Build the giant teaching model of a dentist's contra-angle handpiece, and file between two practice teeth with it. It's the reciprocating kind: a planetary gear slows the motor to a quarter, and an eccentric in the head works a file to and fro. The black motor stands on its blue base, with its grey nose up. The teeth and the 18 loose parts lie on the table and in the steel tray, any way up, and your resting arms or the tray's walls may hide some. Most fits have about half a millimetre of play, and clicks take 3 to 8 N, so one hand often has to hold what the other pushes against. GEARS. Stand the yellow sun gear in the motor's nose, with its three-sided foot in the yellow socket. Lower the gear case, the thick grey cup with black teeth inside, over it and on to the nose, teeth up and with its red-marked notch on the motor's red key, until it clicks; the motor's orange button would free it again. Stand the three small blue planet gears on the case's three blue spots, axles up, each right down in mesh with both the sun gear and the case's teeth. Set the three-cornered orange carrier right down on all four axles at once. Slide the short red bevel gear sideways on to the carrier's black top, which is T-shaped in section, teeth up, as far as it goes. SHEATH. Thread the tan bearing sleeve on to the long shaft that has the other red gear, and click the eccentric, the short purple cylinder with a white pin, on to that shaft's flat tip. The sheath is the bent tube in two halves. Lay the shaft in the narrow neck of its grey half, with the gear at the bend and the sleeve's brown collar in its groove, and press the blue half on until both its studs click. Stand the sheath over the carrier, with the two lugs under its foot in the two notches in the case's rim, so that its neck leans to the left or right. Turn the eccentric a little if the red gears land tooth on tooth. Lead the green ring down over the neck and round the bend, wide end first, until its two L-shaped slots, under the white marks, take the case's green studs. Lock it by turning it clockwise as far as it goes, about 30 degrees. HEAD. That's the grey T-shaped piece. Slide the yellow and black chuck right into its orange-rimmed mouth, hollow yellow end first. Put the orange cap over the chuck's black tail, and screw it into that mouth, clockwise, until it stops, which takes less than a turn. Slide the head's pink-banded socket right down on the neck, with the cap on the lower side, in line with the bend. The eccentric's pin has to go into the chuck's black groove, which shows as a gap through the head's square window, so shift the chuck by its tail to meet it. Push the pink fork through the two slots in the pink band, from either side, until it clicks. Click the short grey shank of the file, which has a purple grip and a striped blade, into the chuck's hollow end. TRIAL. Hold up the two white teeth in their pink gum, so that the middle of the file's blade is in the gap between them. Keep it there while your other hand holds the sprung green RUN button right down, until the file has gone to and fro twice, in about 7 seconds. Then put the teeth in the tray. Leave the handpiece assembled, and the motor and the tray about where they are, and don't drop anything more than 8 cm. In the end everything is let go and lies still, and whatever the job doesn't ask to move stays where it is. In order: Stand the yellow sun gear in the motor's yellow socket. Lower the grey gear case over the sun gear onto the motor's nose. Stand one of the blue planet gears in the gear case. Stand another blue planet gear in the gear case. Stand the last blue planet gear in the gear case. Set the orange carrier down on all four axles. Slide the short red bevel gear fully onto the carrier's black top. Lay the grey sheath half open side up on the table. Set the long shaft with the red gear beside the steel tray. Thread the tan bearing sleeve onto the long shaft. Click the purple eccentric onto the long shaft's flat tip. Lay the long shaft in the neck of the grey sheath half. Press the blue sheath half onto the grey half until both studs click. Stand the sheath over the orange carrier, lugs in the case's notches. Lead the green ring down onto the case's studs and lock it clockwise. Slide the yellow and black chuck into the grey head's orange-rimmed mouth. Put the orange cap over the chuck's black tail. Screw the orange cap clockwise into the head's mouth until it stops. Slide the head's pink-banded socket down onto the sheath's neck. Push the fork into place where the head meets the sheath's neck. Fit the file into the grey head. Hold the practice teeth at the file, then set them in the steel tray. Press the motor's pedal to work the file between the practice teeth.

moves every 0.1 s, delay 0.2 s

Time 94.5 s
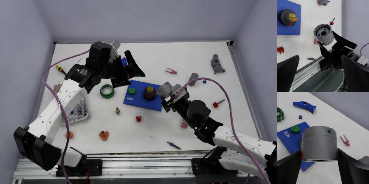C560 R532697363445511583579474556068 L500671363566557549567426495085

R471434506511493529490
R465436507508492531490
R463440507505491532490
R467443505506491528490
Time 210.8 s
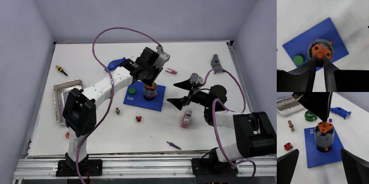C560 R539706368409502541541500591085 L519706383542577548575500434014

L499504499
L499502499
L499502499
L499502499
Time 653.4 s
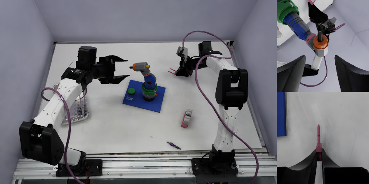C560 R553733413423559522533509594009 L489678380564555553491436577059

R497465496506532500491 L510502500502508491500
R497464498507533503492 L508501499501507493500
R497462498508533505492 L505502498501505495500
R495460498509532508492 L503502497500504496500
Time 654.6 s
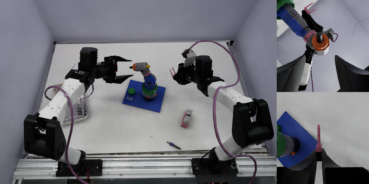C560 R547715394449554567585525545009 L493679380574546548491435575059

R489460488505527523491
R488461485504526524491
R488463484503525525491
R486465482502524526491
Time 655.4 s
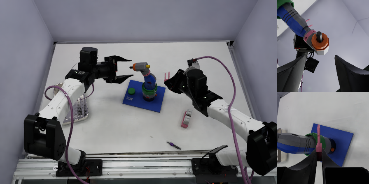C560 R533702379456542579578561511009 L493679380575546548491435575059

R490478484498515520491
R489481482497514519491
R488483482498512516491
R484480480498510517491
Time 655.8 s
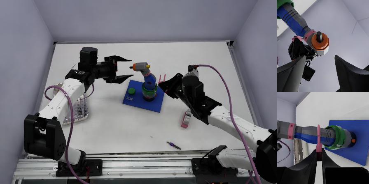C560 R526696371455538581565576501009 L493679380575546548491435575059

R484478481498510517491
R490481488500510513491
R486479488501508513491
R484475491501508513491
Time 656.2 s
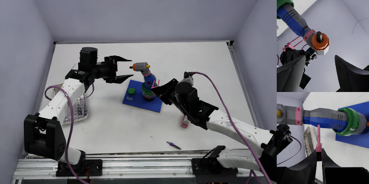C560 R518695363452538579555583493009 L493679380575546548491435575059

R475475492502506513491
R471476495502505512491
R479480501503505509491
R486482512504507508491
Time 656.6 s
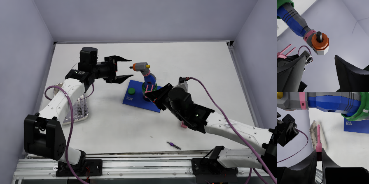C560 R510693356449538577548587489009 L493679380575546548491435575059

R490479519506507508491
R490478522507507508491
R493478520507507508491
R499476519507507508491
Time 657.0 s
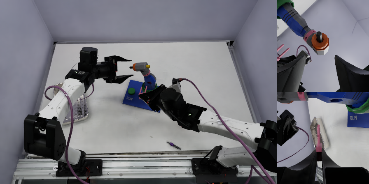C560 R504695356448540575547587486009 L493679380575546548491435575059

R502474519508506508491
R504473521508506507491
R504475521507505507491
R503476519507504506491
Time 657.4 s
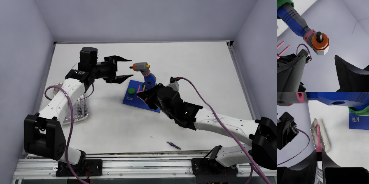C560 R503695358448540576546587486009 L493679380575546548491435575059

R502477518507504506491
R501477514508504505491
R500477512508503505491
R501477510508503505491
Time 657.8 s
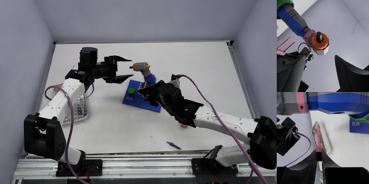C560 R504695362449540576545588484009 L493679380575546548491435575059

R501477510508503505491
R501477510508504505491
R501477510508504505491
R502478509508504504491
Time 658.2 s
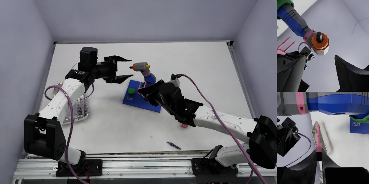C560 R503695362448540576545588484009 L493679380575546548491435575059

R502482508506504503491
R503487506505503502491
R503492503503502501491
R502496501
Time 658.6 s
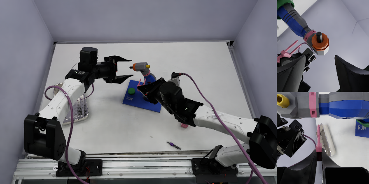C560 R503690364449534579542590488009 L493679380575546548491435575059

R502499499
R501500498
R501500498
R501501498
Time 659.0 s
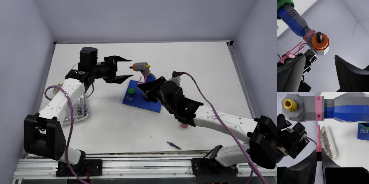C560 R503689365450532581541591490009 L493679380575546548491435575059

R500503498
R500504498
R500504499
R500504499
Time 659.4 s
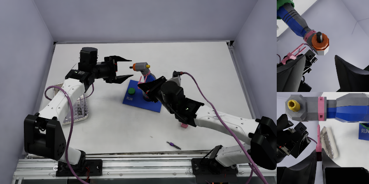C560 R503688365450531581540591490009 L493679380575546548491435575059

R500504499
R500504499
R500504499
R500504499
R500504499
R500503499
R500503499
R499502499
R499502499
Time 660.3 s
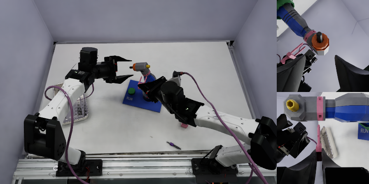C560 R503688365450532581541591490009 L493679380575546548491435575059

R500502499
hold
R500502499 L507503503
L512506506500501499500
L515508508
L515506508
L515503506
L513500506503501499500
L514499507503501499500
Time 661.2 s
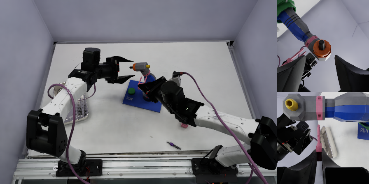C560 R503689365450532580541591490009 L495682382574547547491437577059

L514501507
L512499506
L512496506503501498500
L512494507504500498500
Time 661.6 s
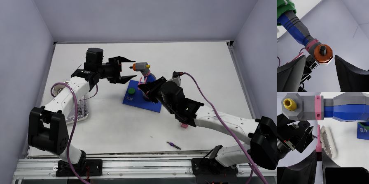C560 R504689365450532580541591490009 L497684383574548547491437577059

L512494506504501498500
L511494505503501498500
L508493504503501499500
L507492503503501499500
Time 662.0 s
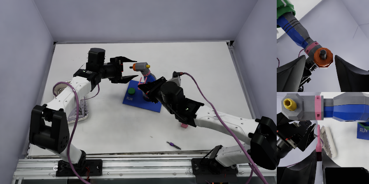C560 R504689365450532580541591490009 L498685384574547547491437577059

L507492503504501499500
L507491503504501499500
L507491503504501499500
L505492503503500499500
L502492503
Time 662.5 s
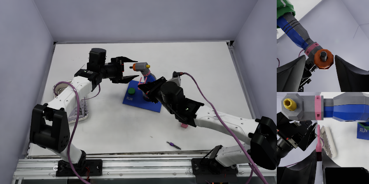C560 R504689365450532580541591490009 L499685384575547547491437577059

L501494502
L500496501
L500498500
hold
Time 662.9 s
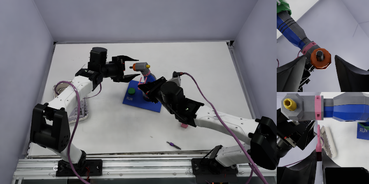C560 R504689365450532580541591490009 L500684385575546548491435576059

hold
hold
L500499499500500500460
L500500499500500500460
L500499499500500500460
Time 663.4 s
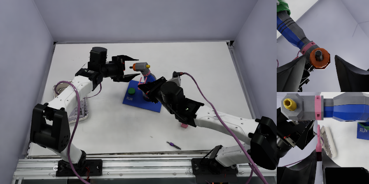C560 R504689365450532580541591490009 L500683385575545548491435575054

L500501499500501500463
L500501499500501500463
L499501499500501500463
hold
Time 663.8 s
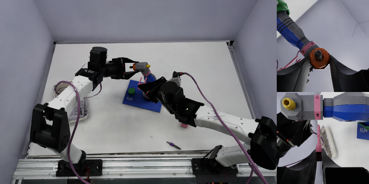C560 R504689365450532580541591490009 L500683386575545549490435575038

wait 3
L500502499
L501503499
L501503499
L501503499
L501503499
L501502499
L501503499
L501503499
L501503499
L500503499
L500502499
L500502499
hold
L500502499
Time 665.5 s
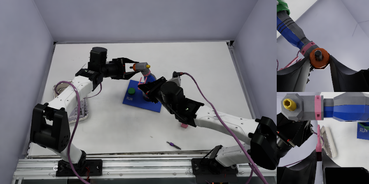C560 R504689365450532580541591489009 L500683385575545548490435575038

L500502499
R501500503 L500502499
R502500506500500498491
R502500507 L500502499
R501500507
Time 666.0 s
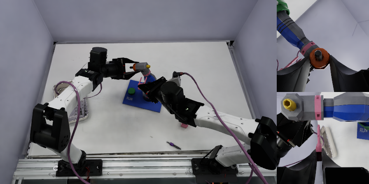C560 R504689365450532580541591489009 L500683385575545549490434575038

R499500505 L500502499
R498500503
R497500503
R497500502
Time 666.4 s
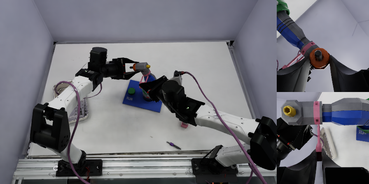C560 R505689366451532581541591489009 L500683385575545549490434575038

R497500502
R497500502
R497500502
R497500502
R498501502
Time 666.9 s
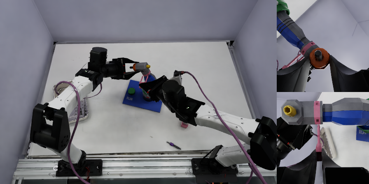C560 R505689366450532581541591489009 L500683385575545549490434575038

R499502501
hold
hold
hold
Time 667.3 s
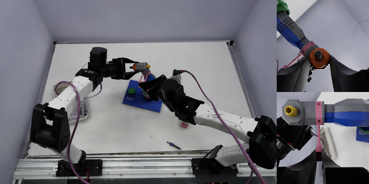C560 R504689367450533580542590490009 L500683385575545549490434575038

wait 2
R500500501
R501500502
R501500503
R501499504
R501499504
R501499504
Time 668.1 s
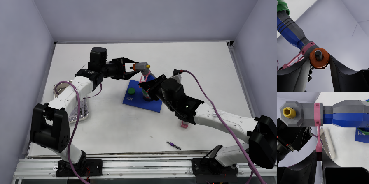C560 R505689367450533580543590489009 L500683385575545549490434575038

R500499502
hold
hold
hold
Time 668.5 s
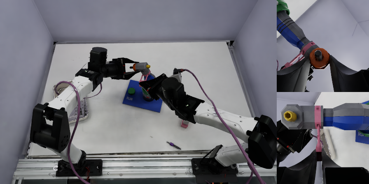C560 R505689368450533580543590489009 L500683385575545549490434575038

R500500503
R501500506
R502500508
R503500509
R502500508
R502500508
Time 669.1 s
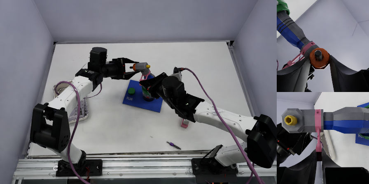C560 R505689370451533580543590489009 L500683385575544548490435575038

R502500508
R502500508
R502500508
R502500508
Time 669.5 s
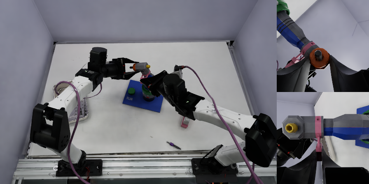C560 R506689373450533580543590489009 L500683385575544548490435575038

R502500508
R502500508
R501500506
R500500504
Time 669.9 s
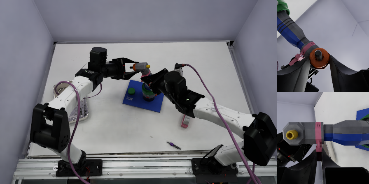C560 R507689375450533580543590489009 L500683385575544548490435575038

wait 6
R499500500500500500491
R498500498
R498500498500499500515
R498500498500499500515
R498500498500499500514
